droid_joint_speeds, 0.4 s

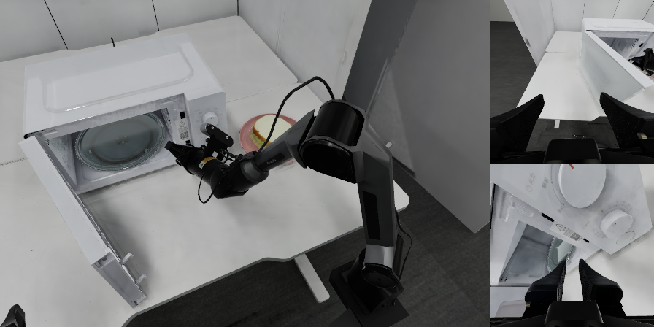R joints 41 114 -54 43 -38 29, 431 -49 131, 88 24 -41, -18 -62 -76, 23. L joints 2 0 -29 -1 63 -1, 109 312 266, 86 5 -51, 7 -100 2, 100. Camera -112 21 727, 58 -26 -77, -40 -92 0

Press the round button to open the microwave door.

[0.09, 0.33, -0.42, 0.15, -0.01, 0.56, 0.78, 0.00, 0.00, 0.00, 0.00, 0.00, 0.00, 0.00]
